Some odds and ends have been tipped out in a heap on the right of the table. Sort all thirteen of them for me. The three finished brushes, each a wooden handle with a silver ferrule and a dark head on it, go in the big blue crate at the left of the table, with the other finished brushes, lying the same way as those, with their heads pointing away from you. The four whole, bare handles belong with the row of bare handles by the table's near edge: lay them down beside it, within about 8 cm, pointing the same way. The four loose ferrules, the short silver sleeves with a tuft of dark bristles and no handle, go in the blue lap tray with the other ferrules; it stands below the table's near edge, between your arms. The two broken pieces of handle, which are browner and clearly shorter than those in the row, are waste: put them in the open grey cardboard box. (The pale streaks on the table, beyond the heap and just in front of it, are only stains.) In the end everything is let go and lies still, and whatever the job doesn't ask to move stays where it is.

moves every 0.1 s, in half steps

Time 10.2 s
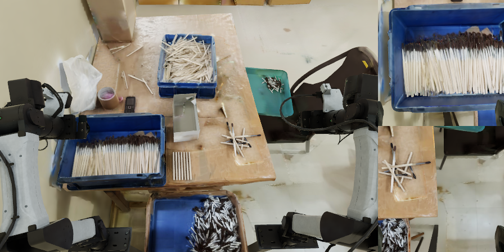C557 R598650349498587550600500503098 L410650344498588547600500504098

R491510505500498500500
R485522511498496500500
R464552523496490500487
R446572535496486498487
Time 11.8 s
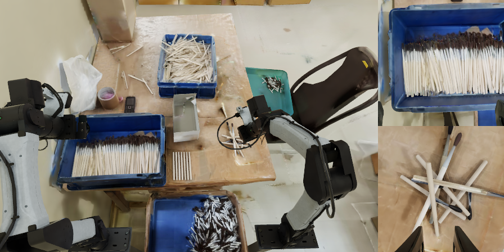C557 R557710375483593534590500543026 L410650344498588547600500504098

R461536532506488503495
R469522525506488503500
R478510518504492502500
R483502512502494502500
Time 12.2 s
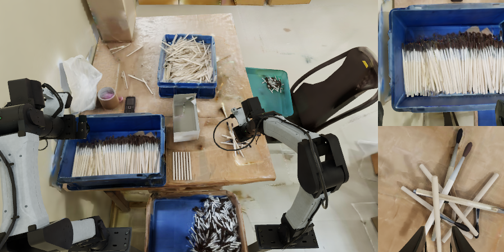C557 R554714378482592535589500546023 L410650344498588547600500504098

R487498509
R487496507
R487496507
R489498505
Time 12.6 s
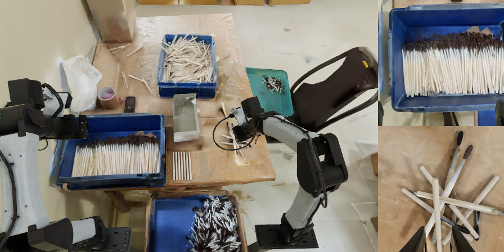C557 R553714379482592536589500546023 L410650344498588547600500504098

R492498503
R494500499
hold
hold
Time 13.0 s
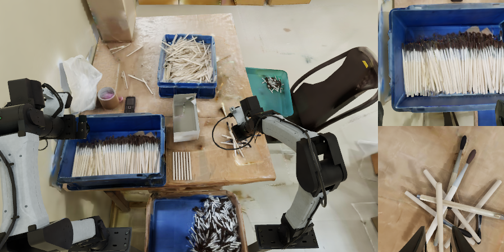C557 R552714379481591535588500548023 L410650344498588547600500504098

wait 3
R500516500
R498532504
R498550504
R498560504502498500500
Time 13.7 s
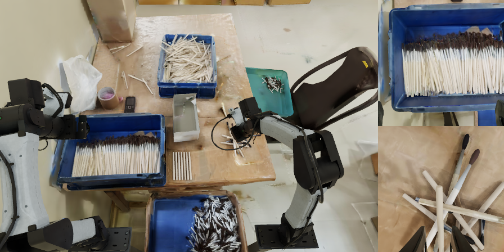C557 R551718380481592535588501548023 L410650344498588547600500504098

R500554498
R500544498
R500532500
R500528500
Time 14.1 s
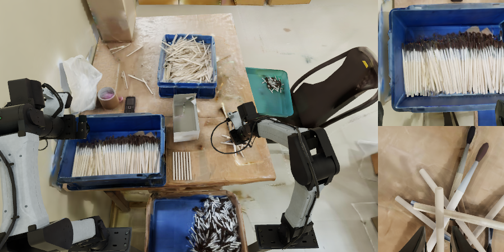C557 R551724380480592535588500548023 L410650344498588547600500504098

R500530496
R503532494
R503526492
R503520492
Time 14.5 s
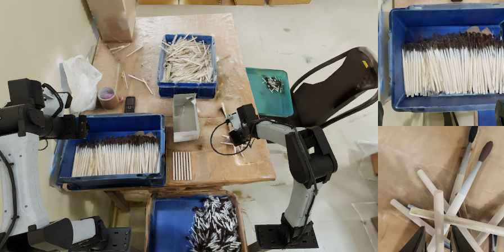C557 R551726380480591536587500548023 L410650344498588547600500504098

R503514492
R503512492
R503514490
R503514488
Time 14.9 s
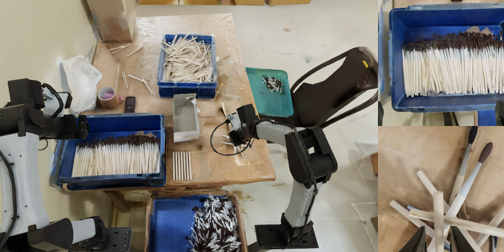C557 R551727380480591536587500548023 L410650344498588547600500504098

R503512490
R503508494
hold
hold
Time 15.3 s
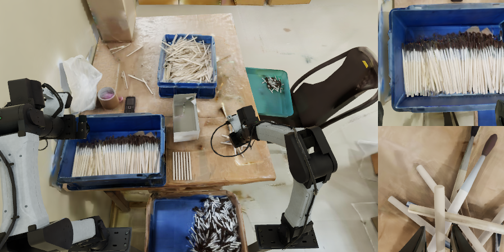C557 R551728380480591536587500548023 L410650344498588547600500504098

hold
hold
R500500498498500500495
R500500498498500500495
R500500500498500500494
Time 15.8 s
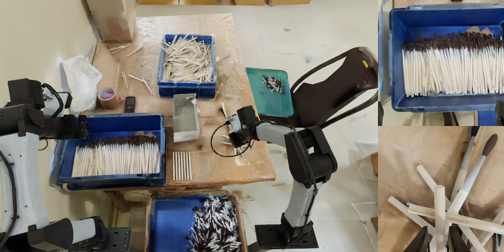C557 R551728379480591536587500549017 L410650344498588547600500504098

R500500500498500500494
R500500500500500500494
R500498500500500500495
R500496502500500500495
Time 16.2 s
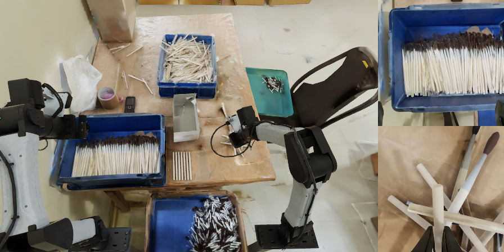C557 R551729379480592535587500549008 L410650344498588547600500504098

R500496502500500500495
R500496502500500500495
R500496504502500500495
R500488504
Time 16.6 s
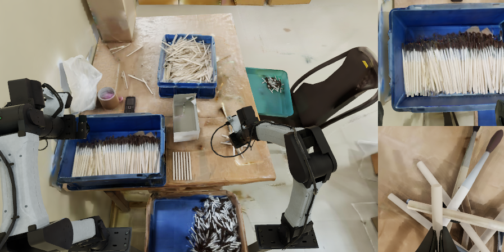C557 R552729379480592534587501549005 L410650344498588547600500504098

R499480506
R500456504502500500507
R497430506
R482408498
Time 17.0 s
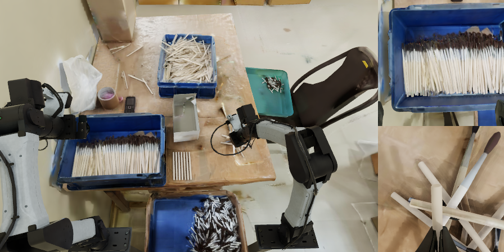C557 R551726379481593533587501549005 L410650344498588547600500504098

R469392489506502503500
R462414482
R466444477
R486474483500506498500
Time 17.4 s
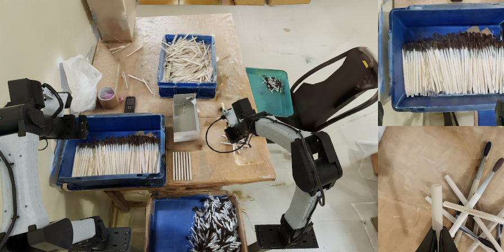C557 R544715377478592533586502551005 L410650344498588547600500504098

R501484490500508498500
R508482501504508498500
R508480505506506499500
R506480505506506499500
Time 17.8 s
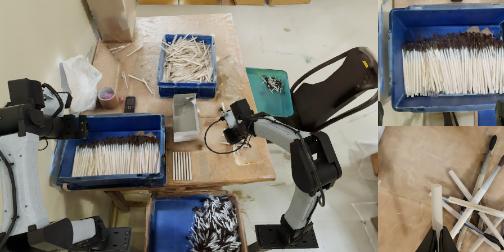C557 R544715375479592532586502551005 L410650344498588547600500504098

R506480505506506499500
R504480504506504501500
R502484504
R500492502
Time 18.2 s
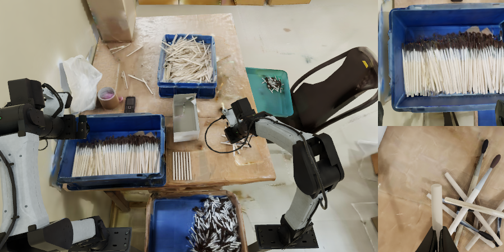C557 R544713376480591535587501549005 L410650344498588547600500504098

hold
hold
hold
R487506493496504500500
R473508485492508499500
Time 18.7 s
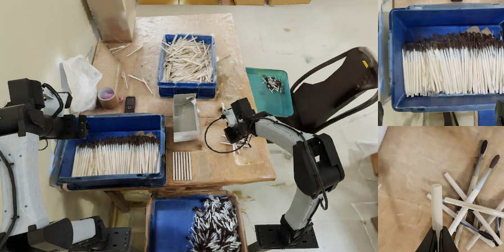C557 R544713376480591535588501548005 L410650344498588547600500504098

R437516464482520496500
R406522449472530495500
R382534434465542493500
R379550422457552488500
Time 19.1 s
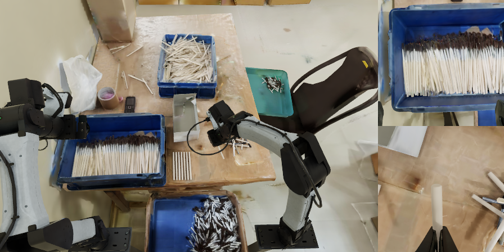C557 R525712369483594528592505540005 L410650344498588547600500504098

R391558417455558484500
R403558418456560480500
R432570431464552478500
R457582444470546479500
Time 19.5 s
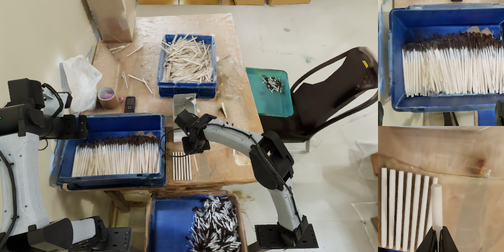C557 R503719358491598515598507519005 L410650344498588547600500504098

R492590459476534480500
R506588474484524482500
R513570489489514489500
R511554495493508491500
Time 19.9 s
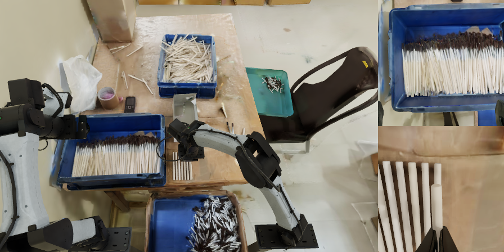C557 R502728354497600509600502507005 L410650344498588547600500504098

R512542499495504493500
R515540495495502491500
R517538494493502491500
R517538492493502491500
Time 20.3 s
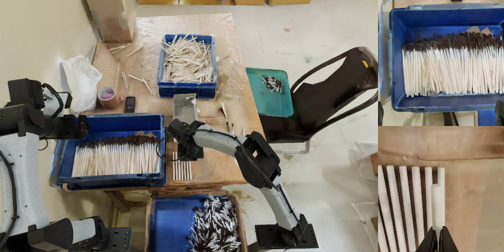C557 R501728355496599510600503506005 L410650344498588547600500504098

R519538492493502489500
R519538492493500489500
R517534492493500491500
R515522493495500493500
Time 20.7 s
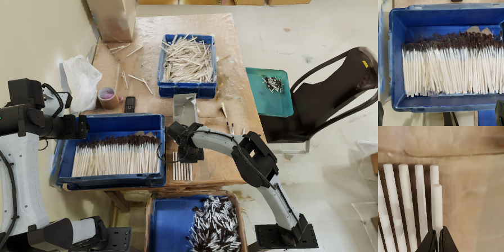C557 R502733354499600507600500506005 L410650344498588547600500504098

R508506497
hold
R504498500500500498514
R504496500500500498509
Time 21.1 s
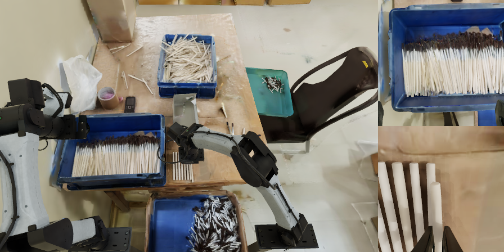C557 R503733353500600507600500506013 L410650344498588547600500504098

R502496502
R502496502
R500496504
R498496504
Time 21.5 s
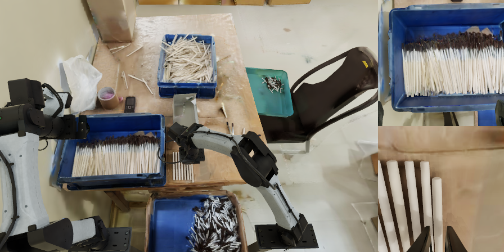C557 R504733353501600506600499506015 L410650344498588547600500504098

R496496504
R496496504
R496496504
R496498504
hold
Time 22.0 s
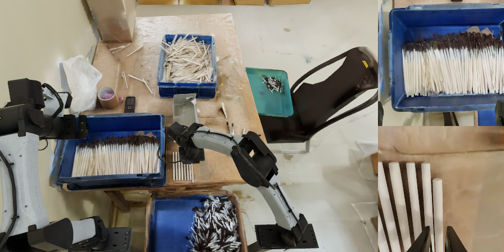C557 R503733354501600507600499506015 L410650344498588547600500504098

hold
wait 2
R500484500
R500468500
R512424505500508502500
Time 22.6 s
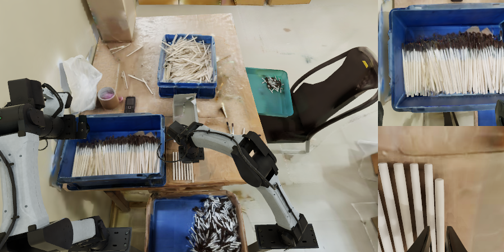C557 R503731354501600507600499506015 L410650344498588547600500504098

R523386510500516504500
R571390535497548508500
R613402555497578514500
R646434568493602515505
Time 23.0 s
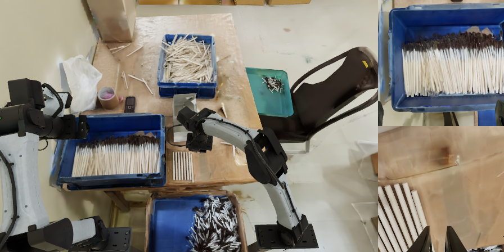C557 R515719363500600507598502481015 L410650344498588547600500504098

R658468565489612515505
R649488558485612515506
R637490555485610515500
R621484556489606515500
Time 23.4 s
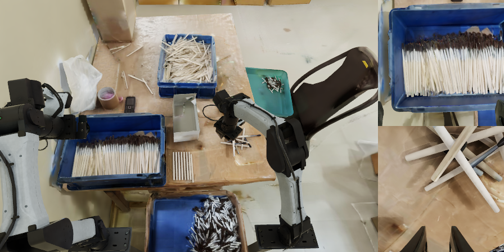C557 R543718376498600501570502429022 L410650344498588547600500504098

R613484553489600515500
R588486545489584513500
R569496533487570511500
R541506514485550509500
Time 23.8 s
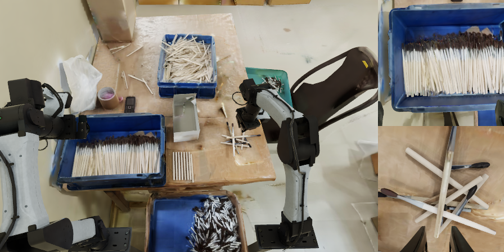C557 R561716386494600502532504405022 L410650344498588547600500504098

R524506500485536507500
R503502492489520505500
R495500489491512505500
R491500489494506503500
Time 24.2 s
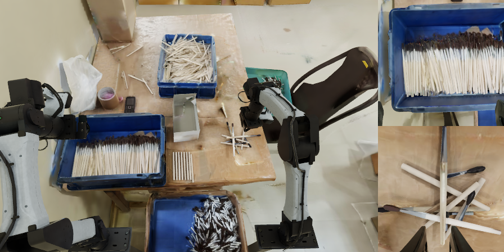C557 R563716387493600499522501402022 L410650344498588547600500504098

R491500489496504504500
R493502489496502504500
R493502489496502504500
R493502491
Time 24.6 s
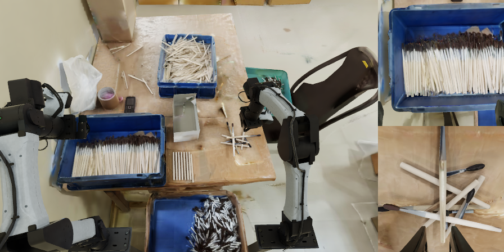C557 R562716387492600499520500402022 L410650344498588547600500504098

R495502491
R497502494
R500502496
R500502496
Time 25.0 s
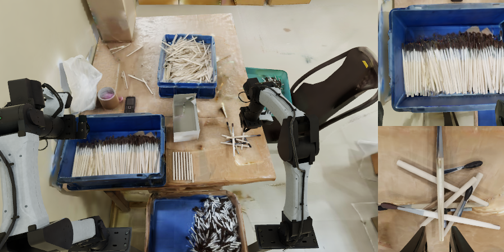C557 R562716386491600497520499402022 L410650344498588547600500504098

hold
hold
hold
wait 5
R500512502503498492500
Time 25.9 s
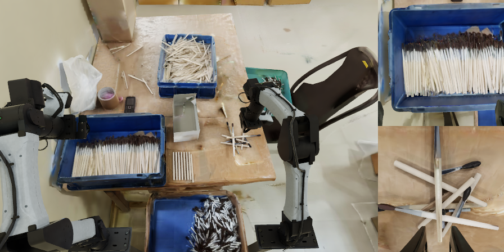C557 R562717386491600497520498402022 L410650344498588547600500504098

R500524502503498486500
R501546506506500482495
R499560510508500481495
R501560514507500485500
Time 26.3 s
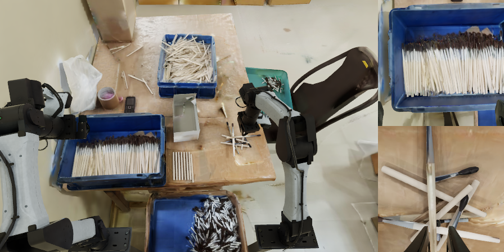C557 R562723384498600496521497402017 L410650344498588547600500504098

R504550518507502489500
R504536520509502493500
R504530518509502495500
R503528514506500497500
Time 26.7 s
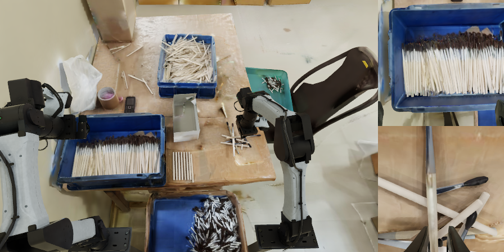C557 R562728384500600497520497402017 L410650344498588547600500504098

R503528514
R501524512
R503518510
R503512508
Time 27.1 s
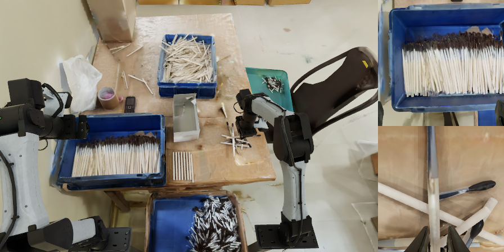C557 R562730385500600498520498402017 L410650344498588547600500504098

R503508508
R503508508
R503508508
R503508506
